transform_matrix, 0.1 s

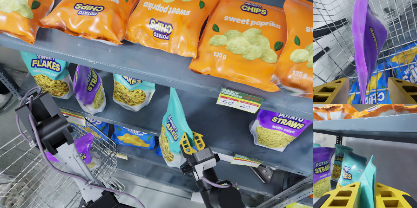R 215 31 280, 75 59 29, 57 -81 15, 11. L 214 478 -82, -11 -16 -98, 74 64 -18, 42. Camera -92 34 1059, 43 12 -89, 27 -96 0
right matrix: -0.318 0.574 0.755 0.215 -0.055 -0.806 0.589 0.031 0.946 0.146 0.288 0.280; gripper: 0.011
left matrix: -0.660 0.744 -0.106 0.214 0.750 0.643 -0.156 0.478 -0.048 -0.182 -0.982 -0.082; gripper: 0.042

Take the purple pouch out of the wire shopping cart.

right matrix: -0.353 0.526 0.774 0.260 -0.050 -0.836 0.546 0.044 0.934 0.154 0.322 0.288; gripper: 0.001
left matrix: -0.655 0.746 -0.116 0.208 0.753 0.635 -0.170 0.471 -0.053 -0.198 -0.979 -0.112
